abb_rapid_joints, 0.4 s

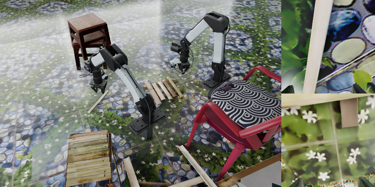R joints 17 102 46 -34 0 -51, 247 -214 124, -1 -1 -100, 93 -37 -1, 45. L joints 10 140 99 -48 -1 60, 443 370 87, 1 2 -100, -77 -64 -2, 46. Camera -552 726 1049, 59 -41 -70, -58 -81 -1
T_ROB_R: MoveAbsJ [17.2,101.9,45.8,-34.5,0.3,-51.0], vmax, fine, tool0;
T_ROB_R: g_MoveTo 45.5;
T_ROB_L: MoveAbsJ [9.9,140.4,99.1,-48.0,-1.1,59.8], vmax, fine, tool0;
T_ROB_L: g_MoveTo 46.4;

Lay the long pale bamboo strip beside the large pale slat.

T_ROB_R: g_MoveTo 46.0;
T_ROB_L: MoveAbsJ [14.1,148.3,107.6,-51.0,-0.4,75.6], vmax, fine, tool0;
T_ROB_L: g_MoveTo 45.8;
